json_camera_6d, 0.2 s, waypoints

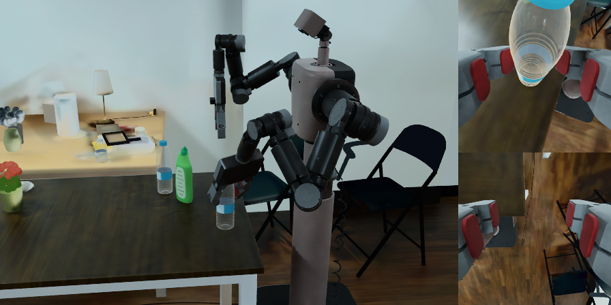R -42 -94 2322, 1 93 36, -9 -36 93, 106. L -12 158 1763, -21 54 82, 90 -22 37, 57. Camera 896, 0 -94 -34
{"right": {"position": [-0.042, -0.094, 2.322], "rotation": [-0.996, 0.040, -0.076, -0.085, -0.362, 0.928], "gripper": 0.106}, "left": {"position": [-0.012, 0.158, 1.763], "rotation": [-0.382, -0.814, 0.438, 0.901, -0.221, 0.374], "gripper": 0.057}}

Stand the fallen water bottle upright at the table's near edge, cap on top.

{"right": {"position": [-0.042, -0.094, 2.322], "rotation": [-0.996, 0.039, -0.076, -0.085, -0.362, 0.928], "gripper": 0.106}, "left": {"position": [-0.011, 0.161, 1.764], "rotation": [-0.379, -0.815, 0.439, 0.902, -0.220, 0.371], "gripper": 0.056}}
